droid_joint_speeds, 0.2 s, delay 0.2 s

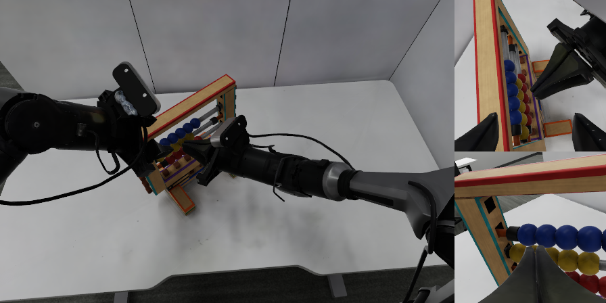R joints 41 104 -54 -34 -38 34, 324 74 220, 46 87 -17, 85 -49 -20, 0. L joints -23 75 -74 -13 57 43, 290 118 309, 44 -44 -78, -86 -46 -22, 55. Camera -3 8 704, 54 -2 -84, -5 -100 -1

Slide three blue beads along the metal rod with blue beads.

[-0.01, 0.03, -0.04, -0.04, 0.00, 0.03, 1.00, -0.27, -0.42, 0.36, 0.38, -0.02, 0.09, 0.44]
